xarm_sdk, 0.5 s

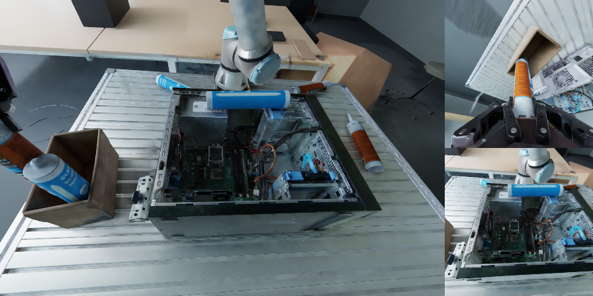R 561 -419 272, 49 47 -74, -69 72 0, 48. Camera 737 -123 486, -60 11 -80, 5 99 10
arm.set_servo_cartesian([560.6, -418.6, 272.4, 180.0, 42.7, -136.5])
arm.set_gripper_position(464)

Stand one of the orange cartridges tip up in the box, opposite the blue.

arm.set_servo_cartesian([563.6, -419.9, 233.8, 180.0, 42.7, -136.4])
arm.set_gripper_position(350)
